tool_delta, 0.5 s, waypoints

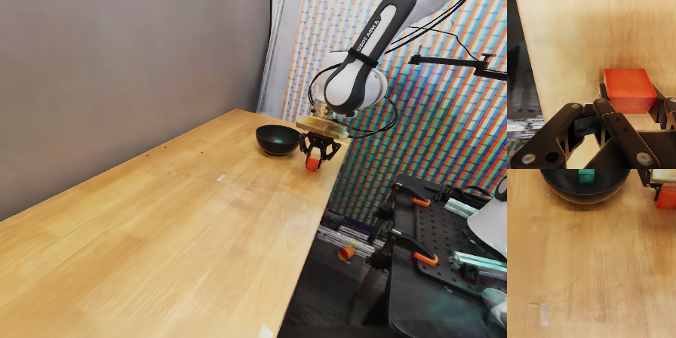R 238 389 710, 0 100 0, -85 0 53, 39. Camera 406, 5 52 85, 100 -9 0

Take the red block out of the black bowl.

R499498487501500499521
